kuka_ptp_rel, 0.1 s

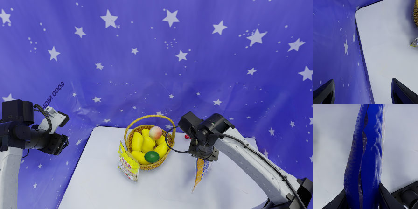R joints 36 87 93 -93 16 59, 236 -195 232, 20 -19 -96, -40 -91 10, 30. L joints 14 76 99 -84 6 35, 272 358 320, 51 1 -86, -33 -92 -21, 68. Camera -71 3 842, 70 -3 -71, -4 -100 0

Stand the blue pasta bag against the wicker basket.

R: PTP_REL {A1 -0.71, A2 0.23, A3 1.11, A4 0.08, A5 -3.39, A6 1.39}
R: GRIP(0.0)
L: GRIP(68.8)
